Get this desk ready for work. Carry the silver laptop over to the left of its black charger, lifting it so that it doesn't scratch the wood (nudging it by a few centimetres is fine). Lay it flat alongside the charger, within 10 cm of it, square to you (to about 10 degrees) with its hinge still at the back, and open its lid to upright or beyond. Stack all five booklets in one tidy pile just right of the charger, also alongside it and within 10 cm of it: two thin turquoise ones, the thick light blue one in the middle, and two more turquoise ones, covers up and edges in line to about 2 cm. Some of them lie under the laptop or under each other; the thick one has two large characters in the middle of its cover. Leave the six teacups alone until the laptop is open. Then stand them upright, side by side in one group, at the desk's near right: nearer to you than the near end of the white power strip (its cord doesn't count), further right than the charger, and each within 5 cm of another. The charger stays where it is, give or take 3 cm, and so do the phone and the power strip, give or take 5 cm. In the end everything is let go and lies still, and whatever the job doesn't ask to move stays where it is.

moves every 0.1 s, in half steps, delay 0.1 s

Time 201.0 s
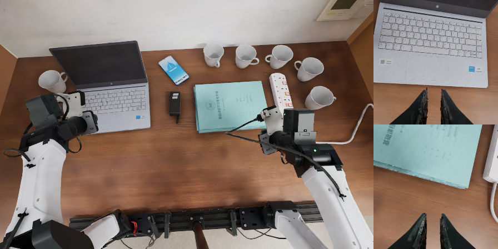C569 R568671301494587549594489531013 L425662320502582557599489512013

R510552495505498494500 L569484482504508502500
R509570489502498494500 L585486479502512500500
R509556487500500494500 L561484483504508500500
R509546487498500494500 L559484483504506500500
R509536493502500494500 L567486483504508500500
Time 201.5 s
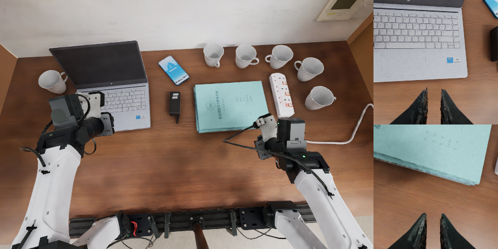C569 R568681302494586551594488531013 L439662318507583555599490503013

R509538493502500494500 L585486481502512498500
R509532489500500494500 L559486483504506498500
R509528491 L557486483504504498500
R509528493502500494500 L565486483504506498500
R509532493502500494500 L581486479502510498500
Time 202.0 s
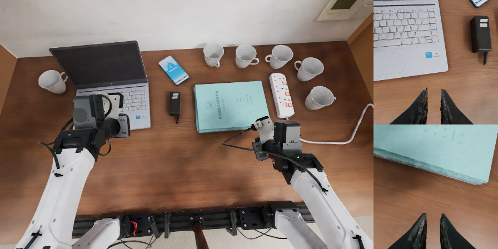C569 R568686302494586551594488531013 L455662316513584552599490493013

R509526489 L557488483504506498500
R509516489 L555486486504504498500
R509508493502500494500 L563484485504506498500
R510506495502498494500 L579484484504510498500
R509506493502498494500 L555482490504506498500
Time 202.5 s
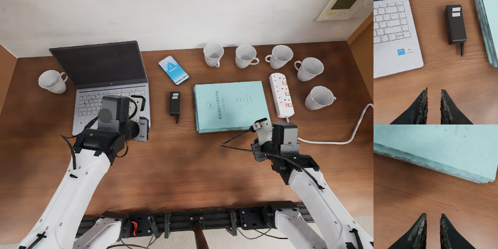C569 R568689301494586551594488531013 L470662312519586548598489482013

R508504495 L556482495504504498500
R508500497 L564480497504506498500
R506496502 L582474497506510496500
R504496502 L558472501508504495500
L558472501506504496500
